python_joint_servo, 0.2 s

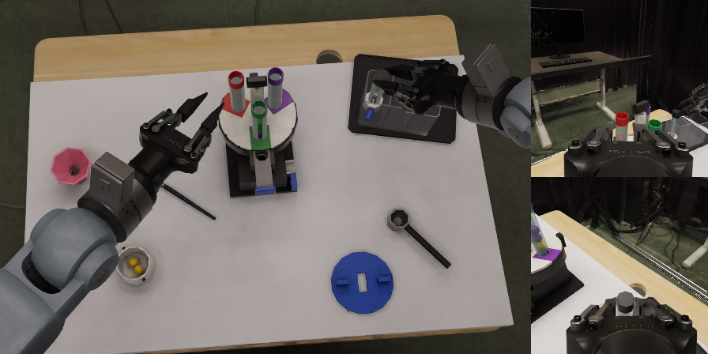R joints 28 46 -94 70 87 -2 -19, 678 -182 122, 53 55 -65, 72 -70 0, 26. L joints 27 -35 20 -108 -60 17 -6, 595 92 243, 76 -56 -34, -59 -80 -1, 28. Camera 175 44 1147, 32 -2 -95, -7 -100 0
right.servo_j([0.489, 0.800, -1.644, 1.213, 1.517, -0.036, -0.328])
right.gripper.move(0.026)
left.servo_j([0.476, -0.608, 0.348, -1.883, -1.051, 0.302, -0.102])
left.gripper.move(0.028)

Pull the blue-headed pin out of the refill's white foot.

right.gripper.move(0.038)
left.servo_j([0.474, -0.594, 0.347, -1.878, -1.054, 0.305, -0.080])
left.gripper.move(0.068)
